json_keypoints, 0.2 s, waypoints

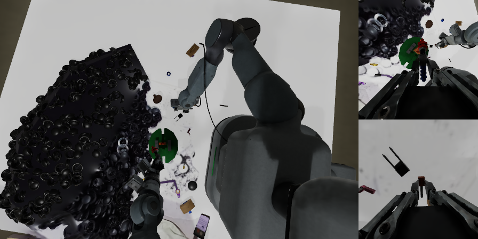R 238 -305 12, 0 -1 -100, 20 -98 1, 16. L 335 10 333, 6 -49 -87, -59 -72 37, 18. Camera 246 -89 1187, 2 -12 -99, -99 -16 0
{"right": {"points": [238.2, -304.3, 132.4, 234.3, -287.6, 12.3, 241.6, -322.5, 12.5]}, "left": {"points": [328.4, 68.5, 437.2, 323.9, -4.0, 339.8, 346.4, 23.5, 325.8]}}

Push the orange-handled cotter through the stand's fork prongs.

{"right": {"points": [239.4, -305.0, 132.6, 236.9, -295.8, 12.5, 241.0, -315.4, 12.6]}, "left": {"points": [328.5, 68.5, 437.2, 329.3, 2.6, 336.5, 341.0, 17.0, 329.1]}}
